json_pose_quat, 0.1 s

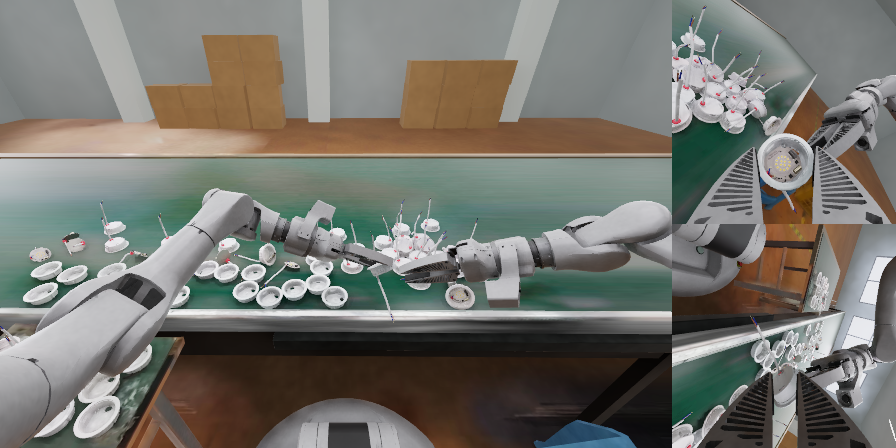R 348 -140 179, 24 87 -43, -20 48 86, 30. L 396 -80 172, -1 -92 -38, -66 -28 69, 74. Base. Camera -118 24 617, 84 1 -54, 1 -100 0
{"right": {"position": [0.348, -0.140, 0.179], "rotation": [0.155, -0.023, 0.845, 0.512], "gripper": 0.030}, "left": {"position": [0.396, -0.080, 0.172], "rotation": [0.521, 0.776, -0.297, 0.195], "gripper": 0.074}, "base": [0.000, 0.000, 0.000]}

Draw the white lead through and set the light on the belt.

{"right": {"position": [0.348, -0.139, 0.174], "rotation": [0.180, -0.072, 0.839, 0.508]}, "left": {"position": [0.396, -0.080, 0.177], "rotation": [0.549, 0.781, -0.247, 0.163], "gripper": 0.068}}
